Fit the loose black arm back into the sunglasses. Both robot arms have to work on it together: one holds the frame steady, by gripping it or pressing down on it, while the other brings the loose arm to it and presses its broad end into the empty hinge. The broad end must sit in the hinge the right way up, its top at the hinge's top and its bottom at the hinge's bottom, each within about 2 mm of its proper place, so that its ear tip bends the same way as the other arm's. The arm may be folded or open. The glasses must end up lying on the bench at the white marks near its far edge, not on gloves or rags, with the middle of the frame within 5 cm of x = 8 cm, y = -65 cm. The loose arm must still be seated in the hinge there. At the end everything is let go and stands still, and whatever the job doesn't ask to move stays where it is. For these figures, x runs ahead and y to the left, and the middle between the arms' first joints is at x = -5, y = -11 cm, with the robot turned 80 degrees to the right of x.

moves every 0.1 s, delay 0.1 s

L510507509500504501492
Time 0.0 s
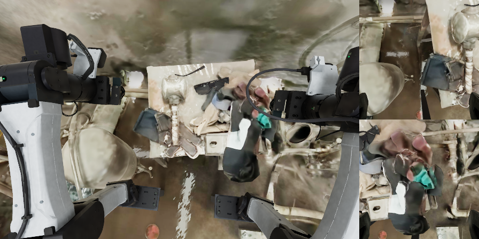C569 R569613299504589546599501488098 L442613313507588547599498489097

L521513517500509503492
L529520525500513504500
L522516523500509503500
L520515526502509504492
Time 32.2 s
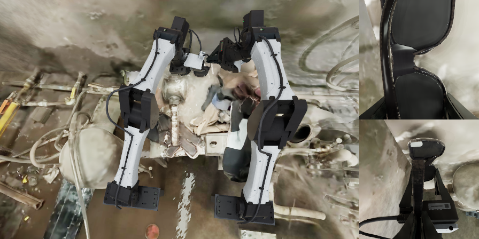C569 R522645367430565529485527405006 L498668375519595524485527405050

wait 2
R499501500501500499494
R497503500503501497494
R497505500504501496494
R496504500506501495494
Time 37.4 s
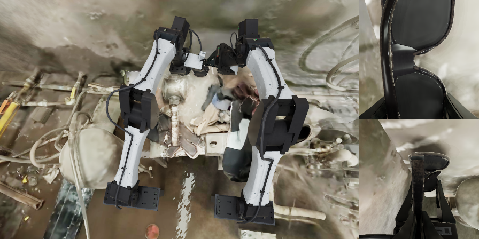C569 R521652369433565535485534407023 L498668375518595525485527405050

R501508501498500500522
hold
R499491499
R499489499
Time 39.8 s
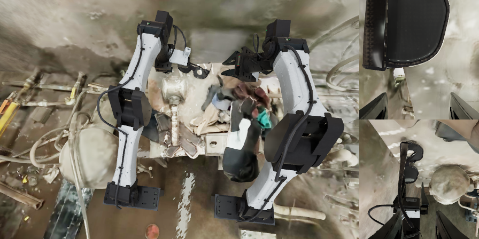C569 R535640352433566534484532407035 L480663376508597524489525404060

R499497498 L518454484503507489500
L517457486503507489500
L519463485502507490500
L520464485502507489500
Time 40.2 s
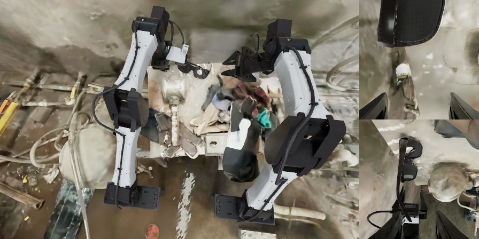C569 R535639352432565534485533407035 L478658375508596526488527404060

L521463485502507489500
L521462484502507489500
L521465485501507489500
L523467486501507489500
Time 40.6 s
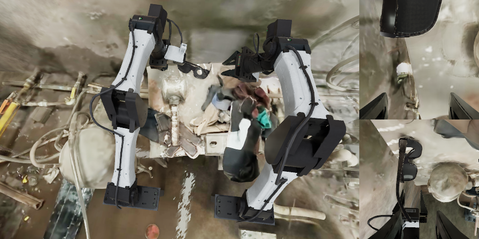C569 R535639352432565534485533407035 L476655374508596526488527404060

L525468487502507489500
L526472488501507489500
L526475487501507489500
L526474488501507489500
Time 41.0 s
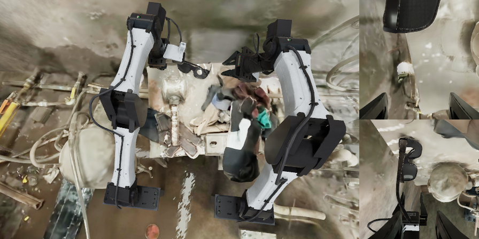C569 R535639352432565534485533407035 L476653374509596527488528405060

L525478489501506489500
L521482491500505491500
L518487493500504493500
L514494495500504495500
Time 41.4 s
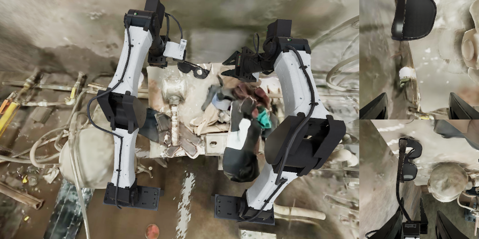C569 R535639352432565534485533407035 L480647372516595528487530406060

L508502497499502497500
L502505499
L500503503
L499502504
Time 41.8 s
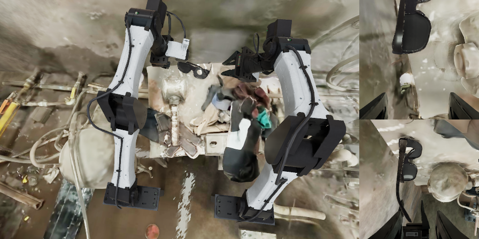C569 R535639352432565534485533407035 L482648370519595526485529405060

L499501504
L498501503
L498501502
L498501501
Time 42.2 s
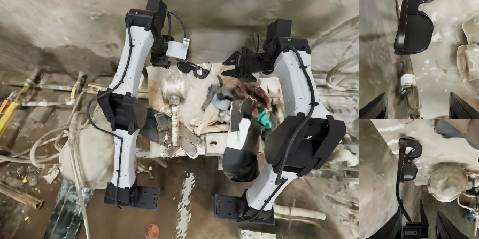C569 R535639352432565534485533407035 L483648371519594527485530406060

hold
L499498500
L499498500
L499498500
L498498500
L499498500
L499498500
L499498500
L499498500
hold
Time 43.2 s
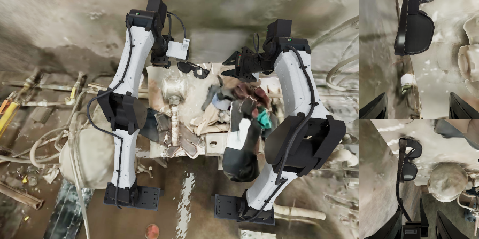C569 R535639352432565534485533407035 L483648371519594527485530406060

hold
hold
hold
hold
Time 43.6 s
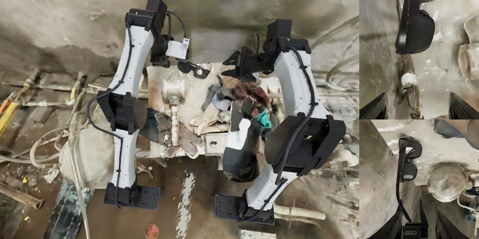C569 R535639352432565534485533407035 L482648371519594527485530406060

hold
hold
hold
hold
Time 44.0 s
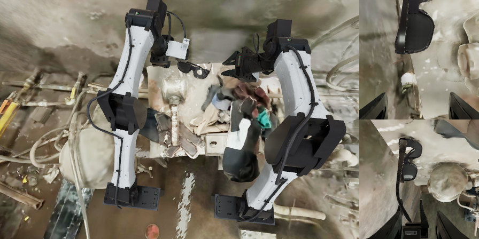C569 R535639352432565534485533407035 L482648371519594527485530406060

done
